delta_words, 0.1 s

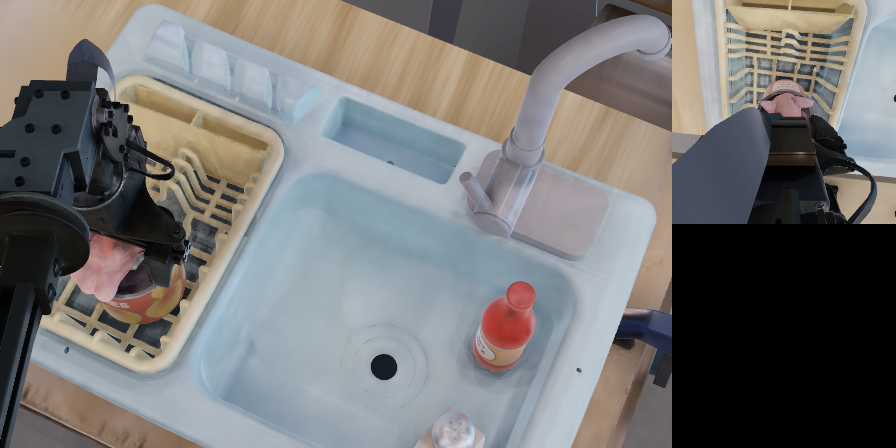R -136 628 259, -1 100 -2, 95 0 -32, 51. Camera 708, 0 92 40, 100 0 0

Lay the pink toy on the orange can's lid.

R up 30 away 1 tipaway 2 open 1
